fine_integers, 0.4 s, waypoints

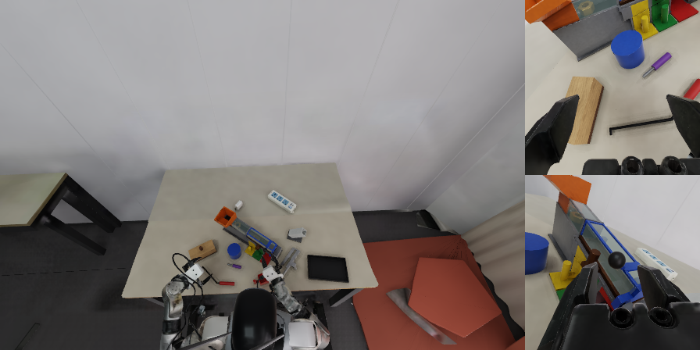R 295 -21 109, 93 38 -1, 35 -86 37, 37. L 232 250 132, 69 -44 -57, -69 -64 -34, 82. Camera -47 -39 1093, 65 4 -76, 3 -100 -3
29518,-2059,10944,-20715,-8361,-22032,3670,23249,25021,13211,23920,-13073,14233,8180

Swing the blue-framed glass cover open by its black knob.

32371,-784,11114,-20704,-8344,-22029,3676,23250,25025,13213,23923,-13073,14233,8180
